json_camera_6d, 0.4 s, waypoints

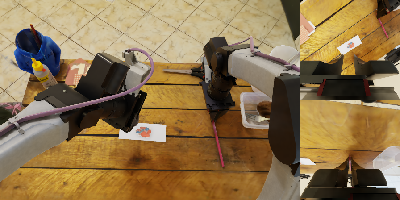R 194 52 751, 0 48 88, 100 -8 4, 6. L -51 45 631, 42 2 91, 82 43 -39, 35. Camera 698, 1 -47 -88
{"right": {"position": [0.194, 0.052, 0.751], "rotation": [-0.092, -0.875, 0.475, 0.996, -0.082, 0.041], "gripper": 0.006}, "left": {"position": [-0.051, 0.045, 0.631], "rotation": [0.399, -0.902, -0.163, 0.816, 0.430, -0.386], "gripper": 0.035}}

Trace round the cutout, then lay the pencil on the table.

{"right": {"position": [0.190, 0.045, 0.737], "rotation": [-0.089, -0.872, 0.481, 0.996, -0.071, 0.055], "gripper": 0.000}, "left": {"position": [-0.052, 0.046, 0.630], "rotation": [0.298, -0.935, -0.194, 0.844, 0.353, -0.405], "gripper": 0.035}}
